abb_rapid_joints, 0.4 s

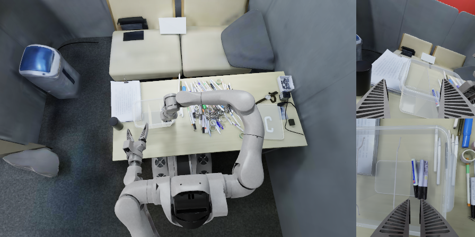R joints 29 -18 -110 -101 175 -14 -63, 422 95 125, 7 13 -99, 13 -98 -12, 23. L joints 141 -18 -10 -167 -18 31 -11, 354 272 207, 93 3 -37, 15 -94 31, 119. Camera 33 34 1272, 32 -1 -95, -6 -100 -1
T_ROB_R: MoveAbsJ [28.8,-18.2,-110.0,-100.7,175.1,-13.8,-62.6], vmax, fine, tool0;
T_ROB_R: g_MoveTo 22.7;
T_ROB_L: MoveAbsJ [140.6,-18.2,-10.2,-167.0,-17.8,30.7,-10.5], vmax, fine, tool0;
T_ROB_L: g_MoveTo 119.0;

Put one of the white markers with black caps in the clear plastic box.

T_ROB_R: MoveAbsJ [39.4,-22.9,-109.9,-118.4,175.1,-0.7,-63.4], vmax, fine, tool0;
T_ROB_R: g_MoveTo 23.0;
